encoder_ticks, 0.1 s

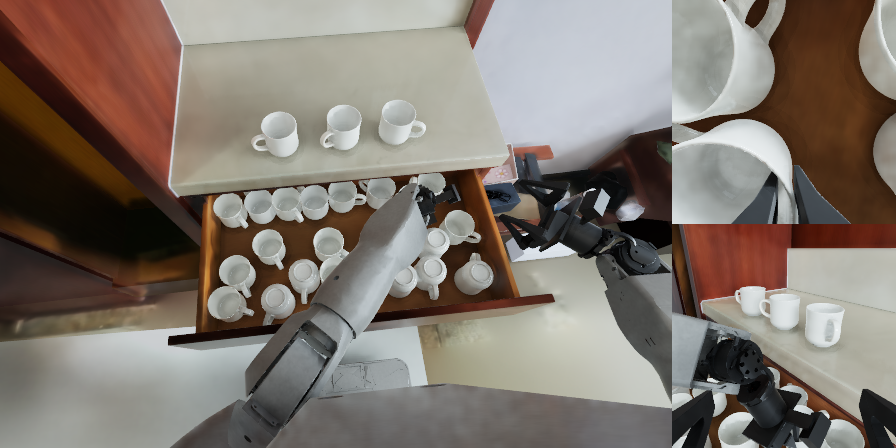R joints 30 -36 -12 104 -38 12 50, 428 -325 332, 65 76 0, 76 -65 1, 88. L joints 18 -8 -42 -60 -45 41 37, 547 -214 74, 34 -28 -90, -93 -26 -27, 10. Torso joints -44. Base. Head -6 66. Camera 166 53 897, 40 -4 -91, -10 -99 0
2391,1635,1907,3237,1616,2183,2622,88,2254,1953,1565,1366,1539,2515,2472,10,-44,0,0,2048,1983,2799

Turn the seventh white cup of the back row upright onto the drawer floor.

2391,1635,1907,3237,1616,2183,2622,90,2276,1949,1558,1403,1556,2501,2456,0,-44,0,0,2048,1983,2799
